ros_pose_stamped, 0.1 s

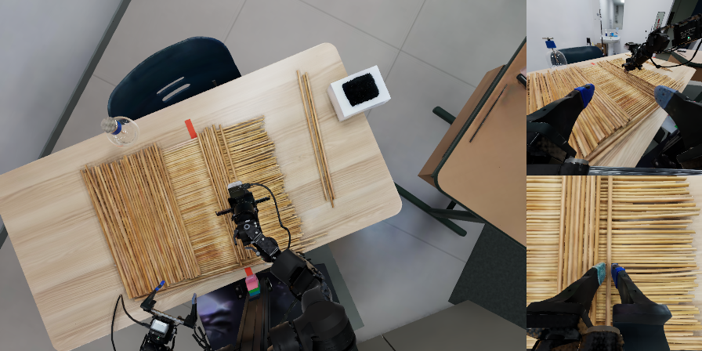R 352 -77 21, 64 -7 -77, -9 -100 1, 7. L 151 188 135, 72 -70 3, -70 -72 3, 91. Camera 314 -139 1356, 4 -2 -100, -39 -92 0
right_pose: {position: {x: 0.3520, y: -0.0774, z: 0.0213}, orientation: {x: 0.939, y: -0.043, z: 0.340, w: 0.022}}
right_gripper: {position: 0.0070}
left_pose: {position: {x: 0.1512, y: 0.1877, z: 0.1348}, orientation: {x: 0.648, y: -0.253, z: 0.662, w: 0.279}}
left_gripper: {position: 0.0912}

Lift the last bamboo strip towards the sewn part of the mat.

right_pose: {position: {x: 0.3527, y: -0.0656, z: 0.0225}, orientation: {x: 0.941, y: -0.040, z: 0.336, w: 0.018}}
right_gripper: {position: 0.0010}
